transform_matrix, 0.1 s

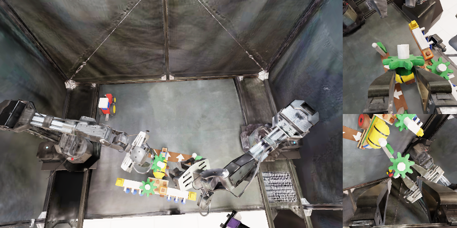R -156 1 305, 31 66 -68, -47 73 50, 46. L -114 74 242, -30 -66 -68, -84 52 -14, 29. Camera -276 10 1033, 42 -2 -91, -5 -100 0
right matrix: -0.828 -0.469 0.306 -0.156 -0.168 0.729 0.664 0.001 -0.535 0.499 -0.682 0.305; gripper: 0.046
left matrix: -0.448 -0.842 -0.302 -0.114 -0.535 0.523 -0.664 0.074 0.716 -0.135 -0.684 0.242; gripper: 0.029

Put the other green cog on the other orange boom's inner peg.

right matrix: -0.828 -0.470 0.305 -0.156 -0.168 0.727 0.665 0.001 -0.535 0.500 -0.681 0.305
left matrix: -0.444 -0.840 -0.312 -0.116 -0.519 0.524 -0.675 0.074 0.731 -0.138 -0.669 0.246; gripper: 0.000
